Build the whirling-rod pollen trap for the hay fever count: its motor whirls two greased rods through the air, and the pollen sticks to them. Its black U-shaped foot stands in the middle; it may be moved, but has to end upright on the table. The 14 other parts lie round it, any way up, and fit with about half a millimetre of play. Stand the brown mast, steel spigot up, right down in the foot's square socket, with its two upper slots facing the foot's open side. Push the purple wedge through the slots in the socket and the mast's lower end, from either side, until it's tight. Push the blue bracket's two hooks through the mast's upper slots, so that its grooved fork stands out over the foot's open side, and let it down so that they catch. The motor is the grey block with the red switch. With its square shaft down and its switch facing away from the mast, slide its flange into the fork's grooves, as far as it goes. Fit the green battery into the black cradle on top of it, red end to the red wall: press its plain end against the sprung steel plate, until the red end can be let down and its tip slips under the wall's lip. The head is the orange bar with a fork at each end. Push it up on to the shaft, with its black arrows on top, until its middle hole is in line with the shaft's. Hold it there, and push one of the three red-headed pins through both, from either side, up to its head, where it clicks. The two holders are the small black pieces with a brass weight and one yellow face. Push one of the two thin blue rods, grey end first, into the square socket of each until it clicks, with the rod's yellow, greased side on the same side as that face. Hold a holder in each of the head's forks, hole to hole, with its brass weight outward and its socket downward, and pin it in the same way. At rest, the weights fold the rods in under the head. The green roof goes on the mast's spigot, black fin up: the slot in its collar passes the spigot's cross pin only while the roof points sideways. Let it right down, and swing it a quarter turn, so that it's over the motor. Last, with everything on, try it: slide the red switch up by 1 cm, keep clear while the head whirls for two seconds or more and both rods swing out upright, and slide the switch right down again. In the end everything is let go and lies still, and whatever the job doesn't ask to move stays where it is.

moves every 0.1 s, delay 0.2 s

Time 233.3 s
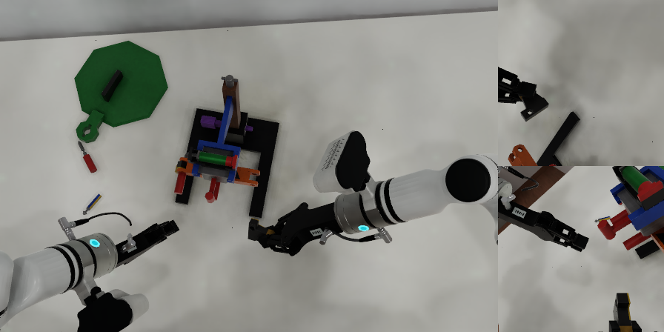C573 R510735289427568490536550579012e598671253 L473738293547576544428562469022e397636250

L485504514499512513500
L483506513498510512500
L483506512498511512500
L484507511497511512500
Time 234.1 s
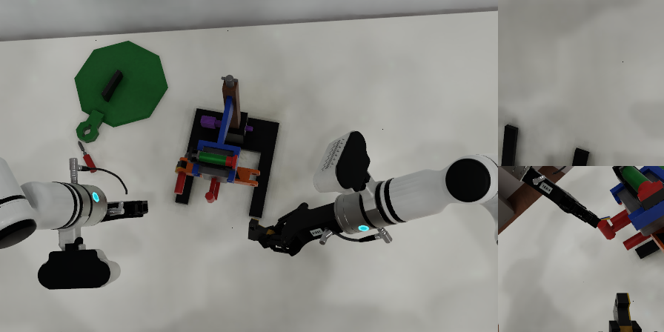C573 R510735289427568490536550579012e598671253 L459743303529592528404529504022e409626264

L485507508496514510500e507521503
L481511504495515511500
L481510505494514511500
L487507509494515509500
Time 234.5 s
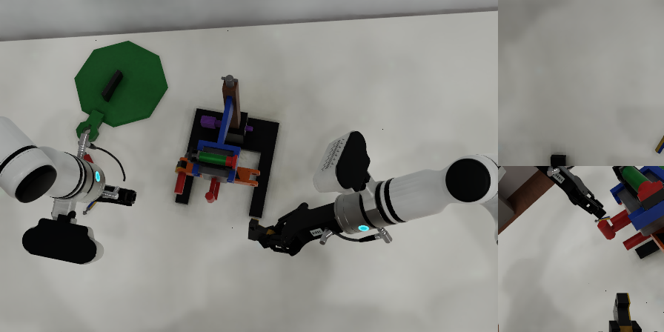C573 R510735289427568490536550579012e598671253 L453745308519596518404514525022e414631267

L494504504496508505500e510518502
L495504502496507504500e509518501
L488507501495510506500
L489506503496508506500
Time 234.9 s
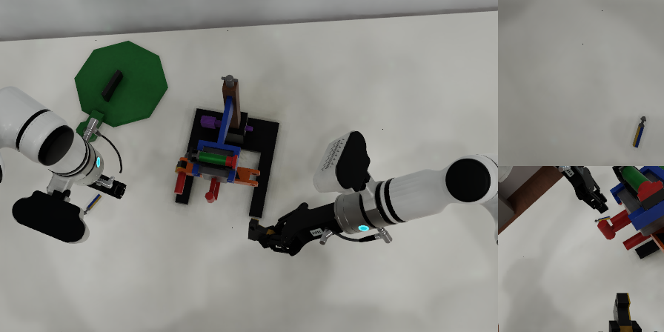C573 R510735289427568490536550579012e598671253 L448747311511599510409506541022e420636270

L498503502498506503500
L497502501497505502500
L494502502497506503500
L495502503497507504500
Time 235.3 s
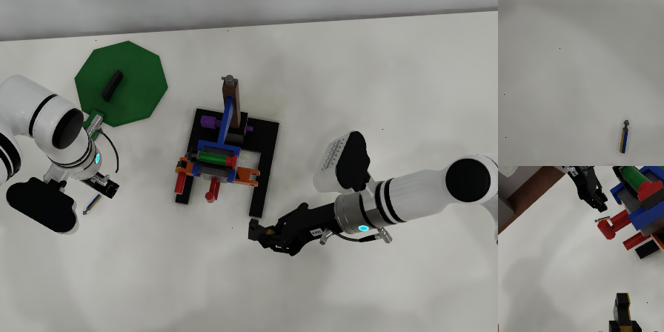C573 R510735289427568490536550579012e598671253 L444749312506600505414502550022e425640271

L496502502496507503500e518512503
L496502502496506503500e518512502
L496503498498503503500
L501501498
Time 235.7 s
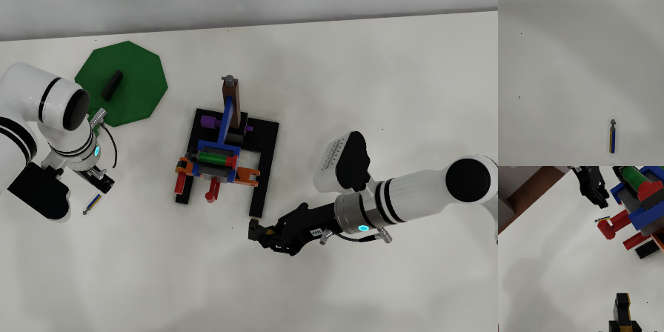C573 R510735289427568490536550579012e598671253 L442750314502600500419501559022e431643272

hold
L497500501
L497500501
L498500501
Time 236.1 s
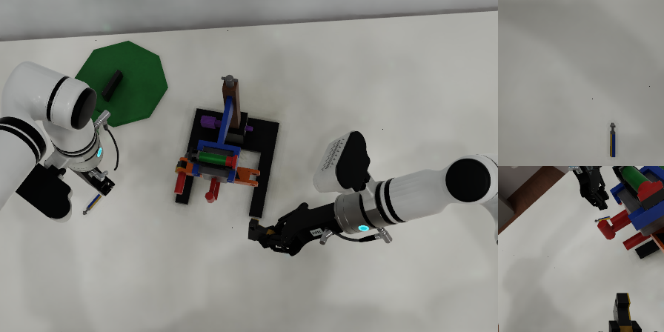C573 R510735289427568490536550579012e598671253 L442750314500600499420501560022e433644272

hold
hold
hold
L495509494
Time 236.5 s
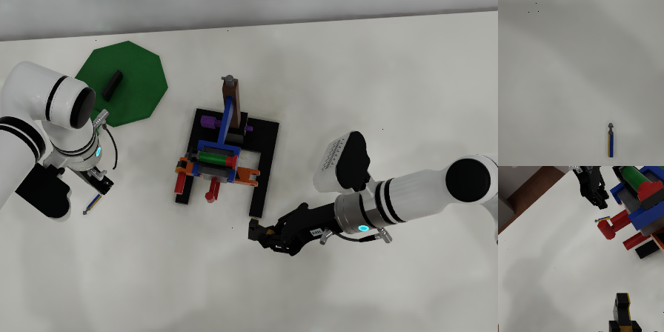C573 R510735289427568490536550579012e598671253 L442750314500600499420500560022e433645272

L492516489
L492516488
L495514493
L497513496
L499513497
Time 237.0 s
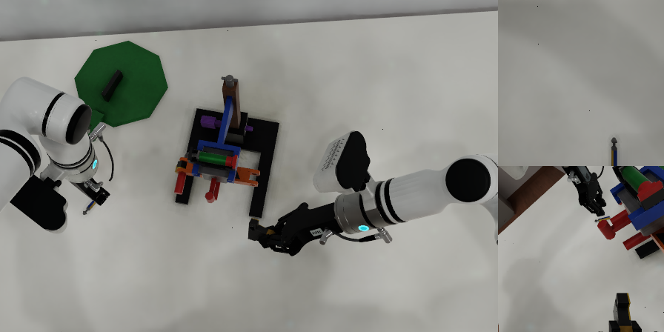C573 R510735289427568490536550579012e598671253 L439755311499600499420500560022e431647271

L500511498
L501509499
L502508500
L502508500
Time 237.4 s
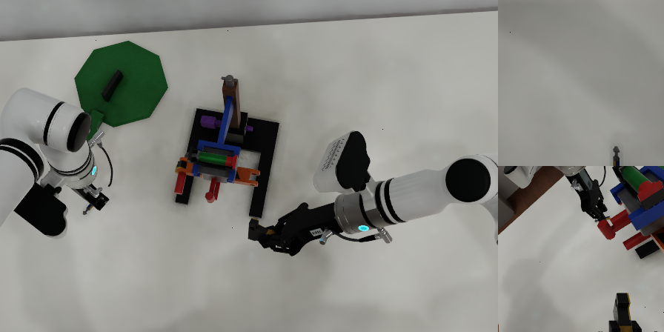C573 R510735289427568490536550579012e598671253 L438760310499600499420500560022e432650270

L503506499
L503504499500500499488
L501503500500500499488
L501502500500500499482
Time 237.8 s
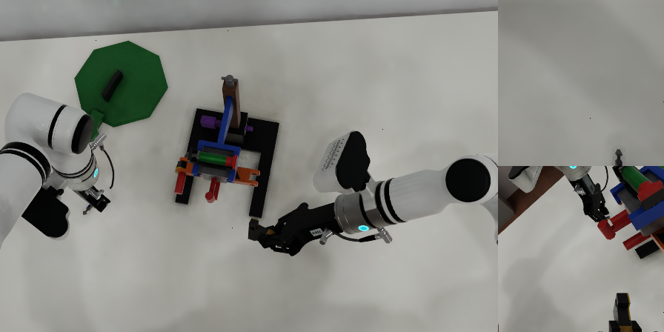C573 R510735289427568490536550579012e598671253 L438762310499600499420500560020e434652270

L502502500500500499488
L502502500
L502501500
L502501500
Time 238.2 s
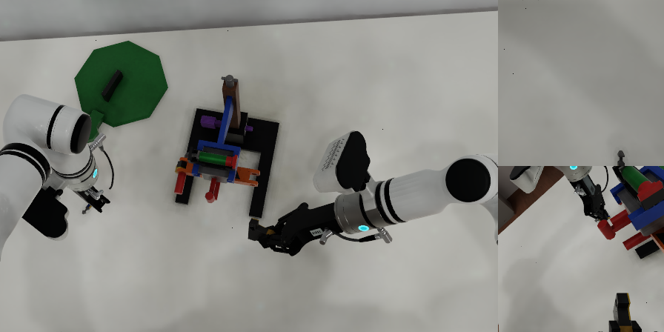C573 R510735289427568490536550579012e598671253 L438763310500600499420500560005e435652269

L502501500
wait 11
R499500498507498504490 L501487500
R498499496513495508490 L500474500
R496499493515495510490 L499477500500494497496
R495498493515496510490 L503488498501488493496
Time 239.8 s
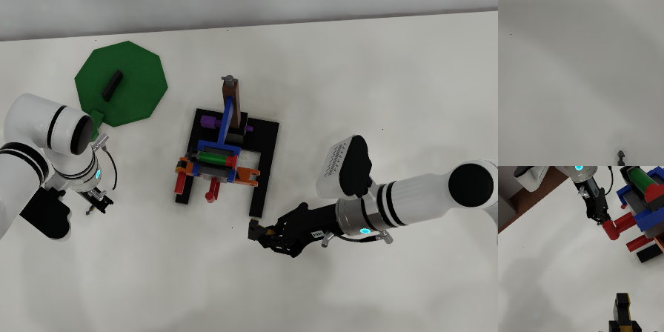C573 R510735289425566492531545584012e599672250 L440760309501600499420502560005e432651269

R495498491515497509490 L513494493500485490496
R495498492515497509490 L514494492499485490496
R495498492516497509490 L516493492499485490496
R495498493516498508490 L516494491499485490496
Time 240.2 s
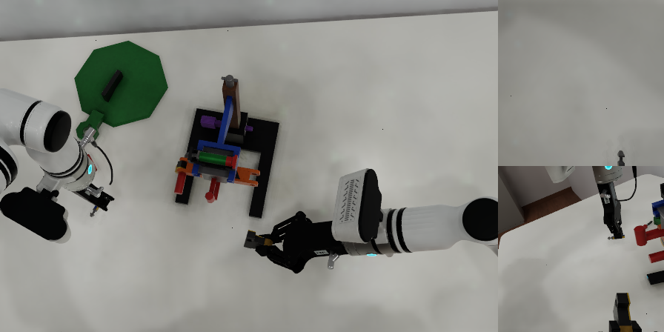C573 R508734286417556501519526595012e599676238 L444755307512599500412510547005e423647268

R495498492516499507490 L516494492498485489496
R495498492516499508490 L516494492497485489496
R495498492516499508490 L517494491496484489496
R495498492516499507490 L517494491496484489496
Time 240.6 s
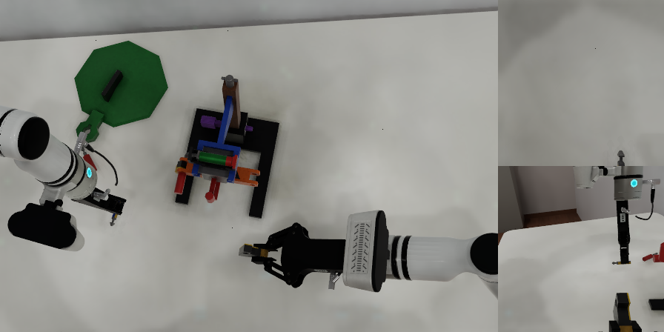C573 R506733283412546510512502599012e597679227 L451753304527596501407526526005e417647264

R494498492516500506490 L517494491496485489496
R494498492516500506490 L517494491495486489496
R495498491517501506490 L517494491494485488496
R495498492517501506490 L517494491493485488496
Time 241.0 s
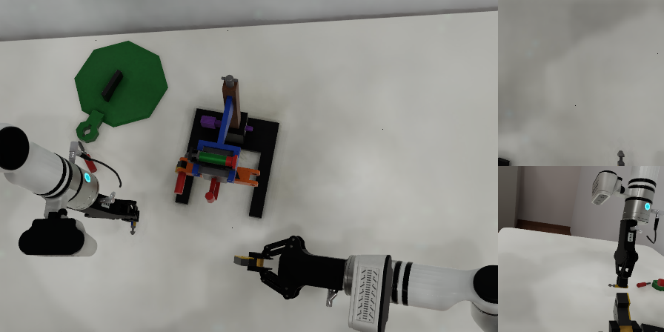C573 R504733280408535518510476597012e591682218 L459750300541591503409541504005e411649260

R495498492516501506490e491501490 L517494491493486488496
R494497493516502506490e493501494 L518494491492486488496
R498500496509502503490 L519495489491486488496
R499500498 L519495489491487488496
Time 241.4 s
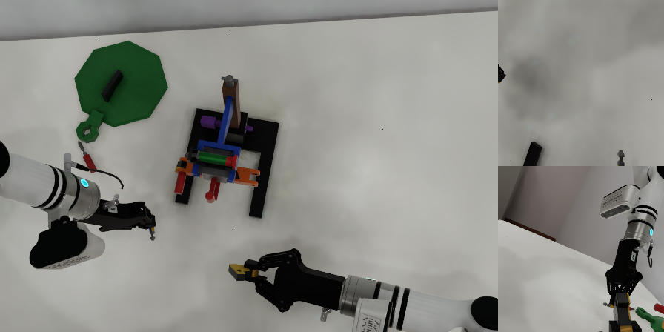C573 R502732277406522527513451586012e586683213 L467747297556583505419555481005e408653255

L519495489490488488496
L519494489490488487496
Re509498504 L520494489489488487496
Re510498505 L519495488489489488496
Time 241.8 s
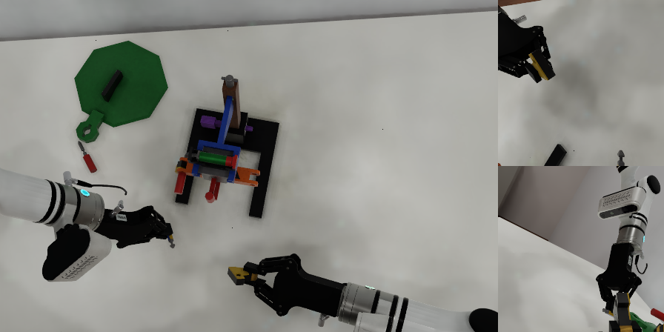C573 R502732276406519529515448584012e585683212 L474745293568573506435564459005e408658251

R502501502 L520494489489490488496
L520494490488490487496
R498499499 L520494490488491487496
L521493489488492488496
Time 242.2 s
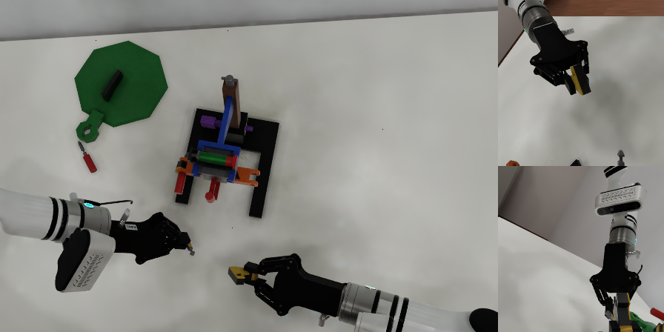C573 R502732276406519529515448584012e587682212 L482743289578562507454565440005e409663247

Re509498505 L514495493493495493496
Re509498505 L511496495494496493496
R502501501 L511496495493495492496
L513496493493496493496
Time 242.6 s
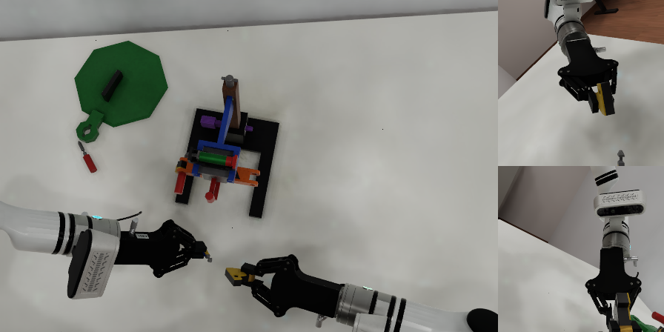C573 R502732276406519529515448584012e588682213 L488741286585552508469561427005e412668244

L509496496496498495496
L506497498496498496496
L506497497495498496496
L508496496495498495496
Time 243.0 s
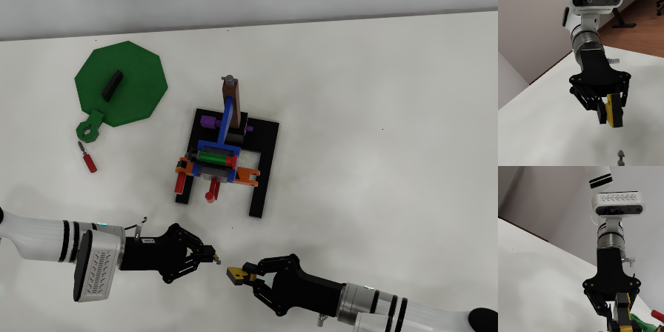C573 R502732276406519529515448584012e589682213 L492740284589546508478557421005e415671243

Re507498505 L508496497495497495496
Re507498505 L508496497495497495496
R502501502 L505497498497499496496
L503498499
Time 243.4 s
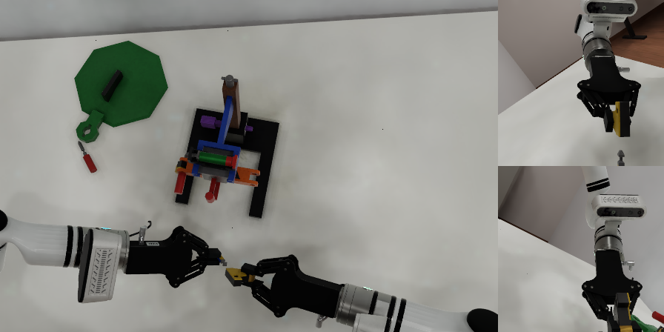C573 R502732276406519529515448584012e590681214 L494739283591541508484553417005e417672243

L502498500
hold
hold
hold
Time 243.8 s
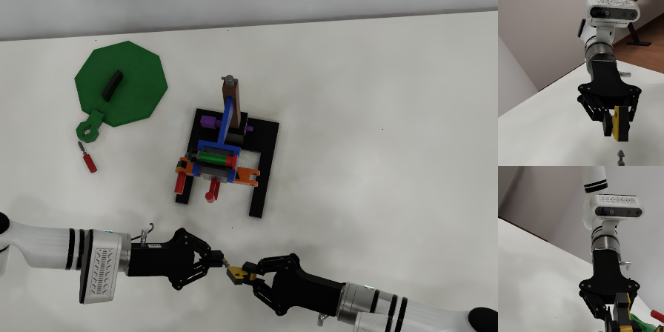C573 R502732276406519529515448584012e591681214 L495739282592539508485551415005e419673244

hold
hold
hold
L501499499
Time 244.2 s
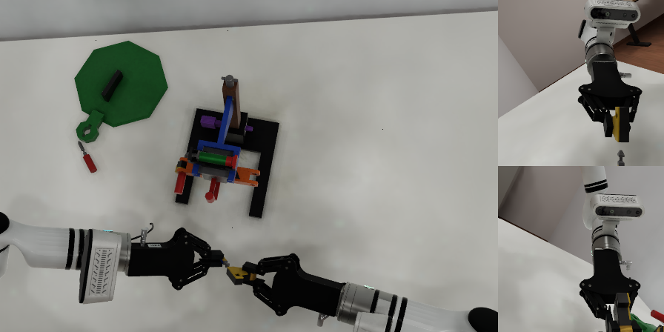C573 R502732276406519529515448584012e591681214 L495739282592539508486551415005e419673244

L502498498501501499496
L501498497
L501498497
L500498497
L500499497
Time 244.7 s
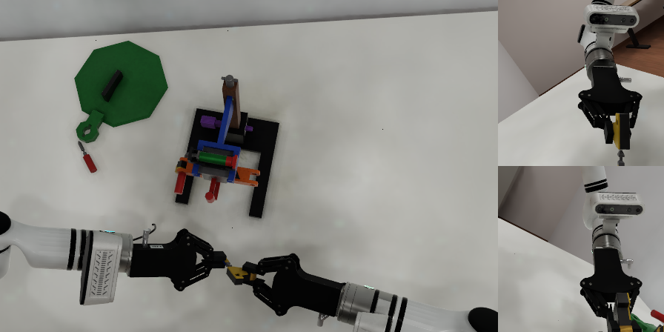C573 R502732276406519529515448584012e591681214 L496737281593537507485553416005e418673243

L500498497
L500497497
L501496497
L502495496
